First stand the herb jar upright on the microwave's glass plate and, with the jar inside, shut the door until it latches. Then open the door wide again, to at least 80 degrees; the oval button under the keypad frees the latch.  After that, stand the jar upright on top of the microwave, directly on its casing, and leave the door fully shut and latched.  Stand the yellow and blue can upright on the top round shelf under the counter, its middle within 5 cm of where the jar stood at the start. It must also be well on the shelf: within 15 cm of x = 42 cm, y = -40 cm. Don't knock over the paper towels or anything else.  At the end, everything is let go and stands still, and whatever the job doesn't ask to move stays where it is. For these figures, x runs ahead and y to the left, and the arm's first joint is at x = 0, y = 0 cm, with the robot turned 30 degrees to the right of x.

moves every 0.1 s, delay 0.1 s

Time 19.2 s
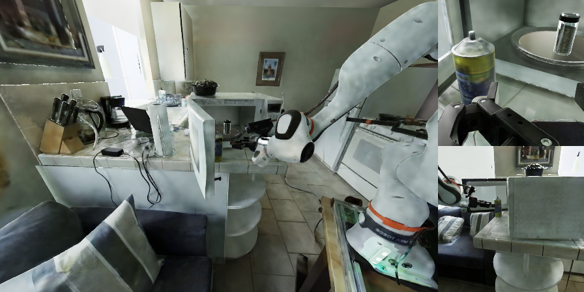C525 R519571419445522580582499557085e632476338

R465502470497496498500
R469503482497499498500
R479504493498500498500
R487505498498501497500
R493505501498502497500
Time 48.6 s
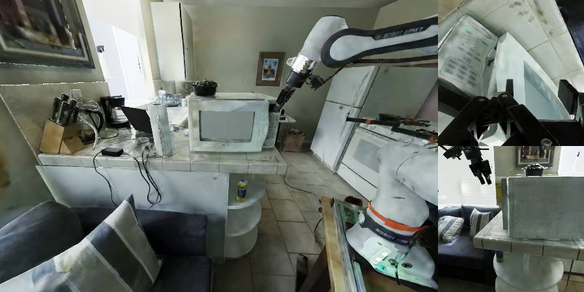C525 R568532428472593523442503419059e676484333

R470455501489464482511
R471457502491465483518
R472458504492466483510
R475470511494470486511
R477481518495473488500
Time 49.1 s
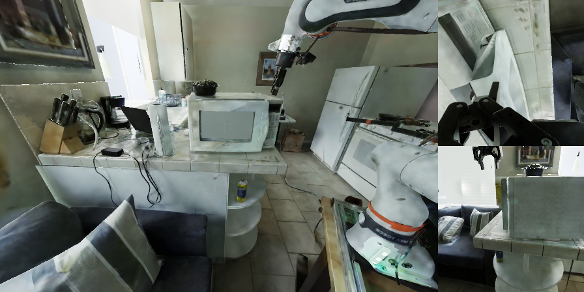C525 R561517432485599507478503402083e654478345

R480493523495477491500
R483500526496480492500
R485510522496483494500
R487518517496485495500
R490522507496489497500
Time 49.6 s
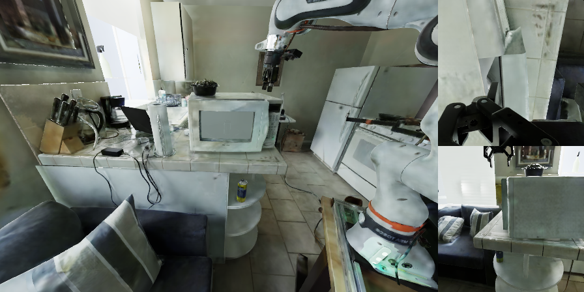C525 R557517444495600504500504400085e631477348

R493523499496492499500
R493514494496494501500
R493508492496495503500
R494504491496495504500
R494504491496495504500
